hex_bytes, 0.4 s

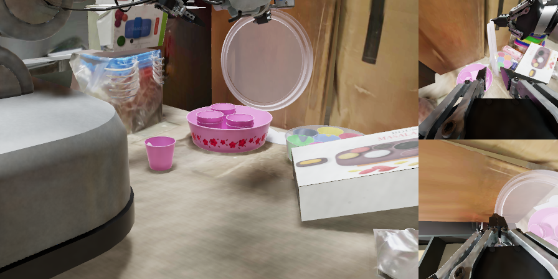R 147 66 1193, 28 18 94, 13 97 -22, 1. L -25 95 1142, 82 52 25, 31 -2 -95, 30. Camera 451, 0 33 94, 100 0 0

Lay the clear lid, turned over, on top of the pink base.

7BE6D478F93E8999CDFFF9747D27FA7C39BF875B35
